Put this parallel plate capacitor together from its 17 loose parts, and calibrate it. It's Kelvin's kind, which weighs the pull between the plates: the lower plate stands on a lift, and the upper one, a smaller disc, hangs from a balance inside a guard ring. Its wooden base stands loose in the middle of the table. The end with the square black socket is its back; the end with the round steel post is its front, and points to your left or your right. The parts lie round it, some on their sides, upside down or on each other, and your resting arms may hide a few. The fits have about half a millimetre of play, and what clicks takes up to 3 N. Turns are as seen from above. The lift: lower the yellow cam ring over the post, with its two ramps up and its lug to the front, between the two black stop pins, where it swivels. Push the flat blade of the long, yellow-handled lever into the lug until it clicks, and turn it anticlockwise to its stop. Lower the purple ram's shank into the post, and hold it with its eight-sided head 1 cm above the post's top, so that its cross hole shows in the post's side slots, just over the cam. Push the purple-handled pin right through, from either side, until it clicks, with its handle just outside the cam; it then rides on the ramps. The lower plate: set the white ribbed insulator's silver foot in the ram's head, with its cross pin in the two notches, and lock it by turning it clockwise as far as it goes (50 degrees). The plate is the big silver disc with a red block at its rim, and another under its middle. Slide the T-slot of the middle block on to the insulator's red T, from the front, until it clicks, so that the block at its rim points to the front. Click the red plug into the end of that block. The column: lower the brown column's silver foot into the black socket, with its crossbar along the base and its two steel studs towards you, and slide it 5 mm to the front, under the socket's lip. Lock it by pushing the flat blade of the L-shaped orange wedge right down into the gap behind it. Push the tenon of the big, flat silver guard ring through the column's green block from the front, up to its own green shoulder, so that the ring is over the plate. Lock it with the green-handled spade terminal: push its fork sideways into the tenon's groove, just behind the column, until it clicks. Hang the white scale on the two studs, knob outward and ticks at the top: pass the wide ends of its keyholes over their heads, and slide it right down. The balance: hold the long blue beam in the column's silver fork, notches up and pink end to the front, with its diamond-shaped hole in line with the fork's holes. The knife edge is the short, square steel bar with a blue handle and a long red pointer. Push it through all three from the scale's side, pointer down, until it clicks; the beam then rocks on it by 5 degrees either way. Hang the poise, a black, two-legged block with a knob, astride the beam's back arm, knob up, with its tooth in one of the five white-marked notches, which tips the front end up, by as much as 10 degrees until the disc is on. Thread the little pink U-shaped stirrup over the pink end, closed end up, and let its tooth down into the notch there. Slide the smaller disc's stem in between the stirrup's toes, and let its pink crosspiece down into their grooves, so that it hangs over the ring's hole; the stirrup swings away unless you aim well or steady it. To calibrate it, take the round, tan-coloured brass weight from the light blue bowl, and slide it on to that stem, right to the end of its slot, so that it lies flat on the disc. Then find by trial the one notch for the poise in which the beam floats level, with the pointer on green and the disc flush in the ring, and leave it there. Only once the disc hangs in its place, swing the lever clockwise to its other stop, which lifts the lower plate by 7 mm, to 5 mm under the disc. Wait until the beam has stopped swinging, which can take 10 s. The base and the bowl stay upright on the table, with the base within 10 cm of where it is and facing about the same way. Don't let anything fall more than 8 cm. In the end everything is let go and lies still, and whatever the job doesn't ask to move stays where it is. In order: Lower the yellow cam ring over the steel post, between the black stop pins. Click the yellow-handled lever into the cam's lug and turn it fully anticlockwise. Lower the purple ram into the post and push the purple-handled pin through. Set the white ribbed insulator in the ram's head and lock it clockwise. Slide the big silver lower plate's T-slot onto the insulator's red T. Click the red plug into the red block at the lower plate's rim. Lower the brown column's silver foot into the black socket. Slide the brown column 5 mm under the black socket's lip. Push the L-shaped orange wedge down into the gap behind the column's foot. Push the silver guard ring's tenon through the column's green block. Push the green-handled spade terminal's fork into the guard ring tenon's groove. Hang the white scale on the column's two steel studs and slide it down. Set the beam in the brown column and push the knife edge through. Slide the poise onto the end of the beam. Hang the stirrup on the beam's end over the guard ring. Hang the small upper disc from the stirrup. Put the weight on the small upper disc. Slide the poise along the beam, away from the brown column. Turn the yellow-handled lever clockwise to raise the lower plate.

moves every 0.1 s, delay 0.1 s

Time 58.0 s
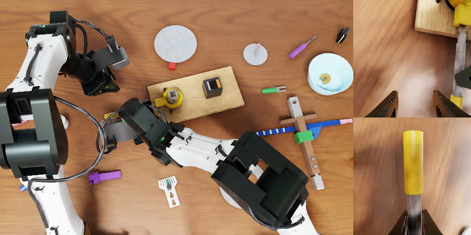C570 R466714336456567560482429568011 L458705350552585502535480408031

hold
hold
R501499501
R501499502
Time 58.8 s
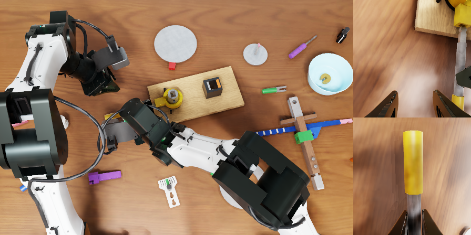C570 R467714335455567559482429568011 L458705350552585502535480408031

R505500503
R504500503
R504501503
R504501503
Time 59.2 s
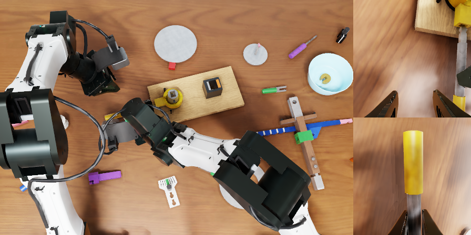C570 R467714335454567558482429568011 L458705350552585502535480408031

R504500503
R504500503
R504501503
R504500503
R504500503
R504500503
R503500503
R503500503
R503500503
R503500503
R503500502
R503500502
R503500502
R503500502
R503500502
R503500502
R503501502501500499491
R503502502
R506502504
R509502505
R512502505
R515502507
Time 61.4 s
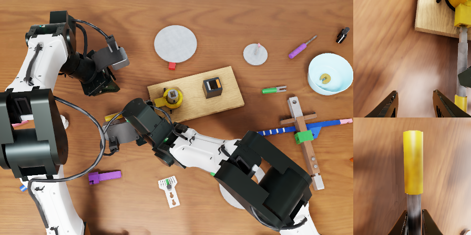C570 R467714335452567557481429567011 L458705350552585502535480408031

R515503508501503499491
R517503510502504498491
R519504512502504497491
R520504513502505497491
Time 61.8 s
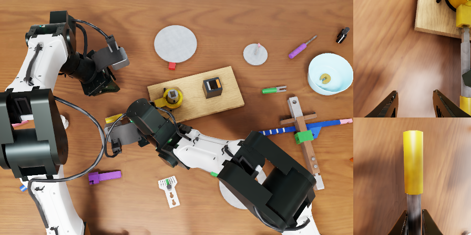C570 R467714334449566555480429567011 L458705350552585502535480408031

R519504514502506497491
R518504514502507496491
R517505514502507496491
R517504514502507496491
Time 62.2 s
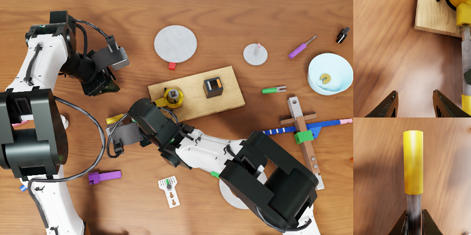C570 R468714333449566555479429567011 L458705350552585502535480408031

R517504514502507496491
R517504514502507496491
R517504514502507496491
R517504514502507496491
R517504514502507496491
R517504514502507496491
R517504514502507496491
R517504514502507496491
R517504514502507496491
R500500500500500500491
hold
hold
hold
hold
R500500500
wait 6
R498501499501500499491
R495502497501499498491
R493503496501499497491
R491503495502499496491
R491502497502499497491
R490501498
R490501498
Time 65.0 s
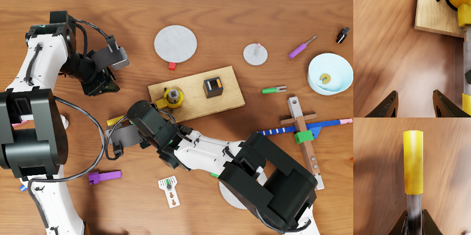C570 R468714333451567556477429566011 L458705350552585502535480408031

R490500498
R490501498
R490501499
R490501498
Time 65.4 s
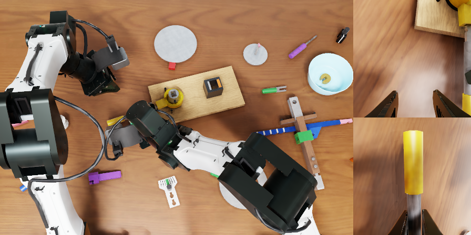C570 R468714334453567558478428565011 L458705350552585502535480408031

R490503495499497501491
R488506491497495502491
R488505490497495502491
R489503490497495502491
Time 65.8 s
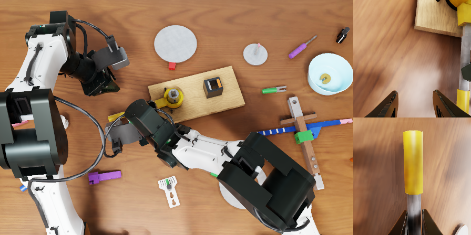C570 R469714335455567560478427565011 L458705350552585502535480408031

R491501493497496502491
R493502493498496502491
R495502494498497501491
R498503495
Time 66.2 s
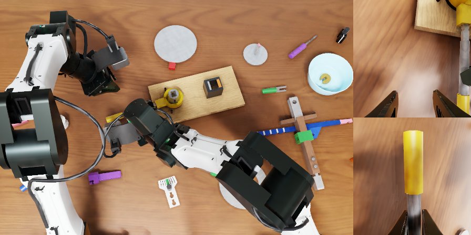C570 R467714334452567557477428565011 L458705350552585502535480408031

R499502497
R500502499
R501502499
hold
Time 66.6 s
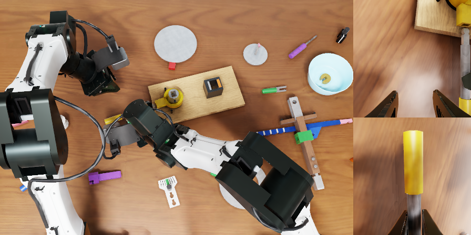C570 R466714334451567556477428565011 L458705350552585502535480408031

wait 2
R502497503501500500491
R502494505501500501491
R502494505
R501494504
R500494503
R500494503
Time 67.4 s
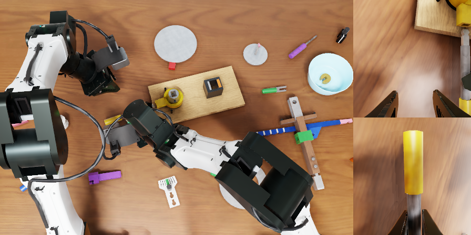C570 R466714334451567556476428565011 L458705350552585502535480408031

R500494503
R500494503
R500494503
R500494503
R500495503
R500495503
R500495502
R499495502
R499495501
R499495501
R500496501
R500496501
R500497501
hold
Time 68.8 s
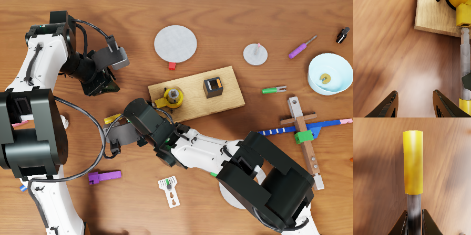C570 R466713334450566556477428565011 L458705350552585502535480408031

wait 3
R501499500
hold
hold
R502501500
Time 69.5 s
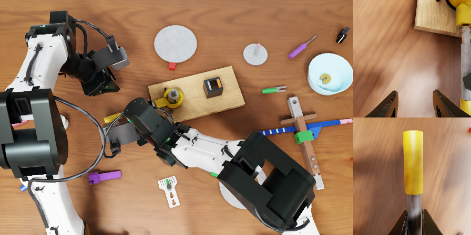C570 R466712334450566557477427565011 L458705350552585502535480408031

R502502499
R502502500
R502502499
R503502499
R503502500
R504502500
R504503499
R505503499
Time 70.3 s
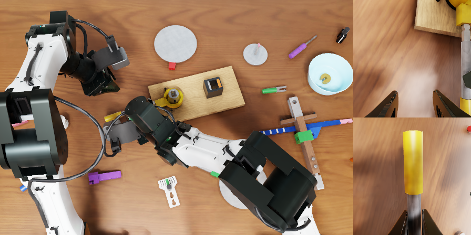C570 R467712335450566557478427565011 L458705350552585502535480408031

R506504499
R505505498
R505507497
R504508496
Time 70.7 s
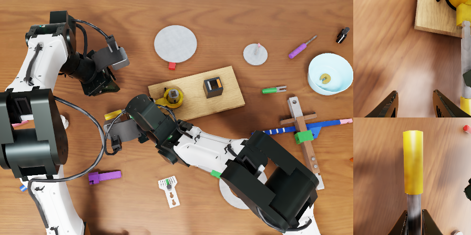C570 R467711336450565557478426564011 L458705350552585502535480408031

R505508496
R505508496
R504507497
R503506498
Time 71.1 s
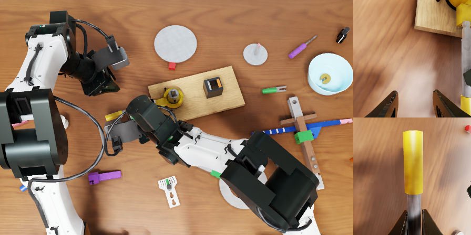C570 R467711335450565557478427564011 L458705350552585502535480408031

R503506498
R503505498
R502505499
R502505499
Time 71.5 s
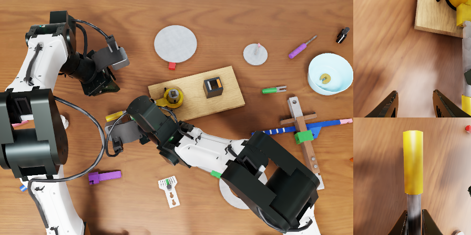C570 R468712335449565557477427564011 L458705350552585502535480408031

R502505499
R502504499
R502504499
R502504499
R501504499
R502504499
R501503500
R501503500
R501503500
R501502500
R501503500
R501503500
R501502500
R501502500
R501502500
R501502500
R500502500
R500502500
R498505498500501499491
R495507496
R494509494500501498491
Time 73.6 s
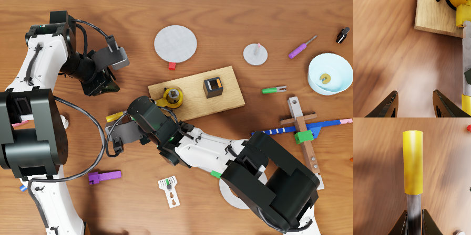C570 R468712335450565557477427564011 L458705350552585502535480408031

R493511494500501497491
R493510495500501497491
R491510495
R491508496
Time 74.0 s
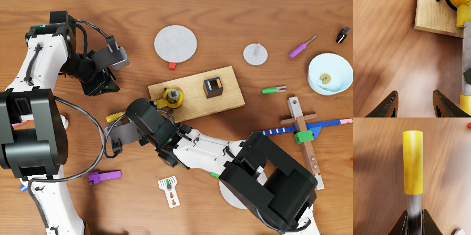C570 R468712335453565559477426563011 L458705350552585502535480408031

R492508495
R494508496
R496508498498500500491
R496508498
R495508497
R495508496
R494508495
R494508495
R494508496
R496508497
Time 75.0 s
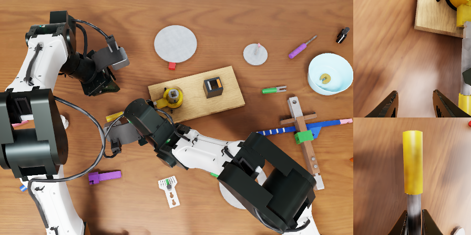C570 R467713335453565559478426564011 L458705350552585502535480408031

R498507497
R499507497
R498499499
R496490501502499502490
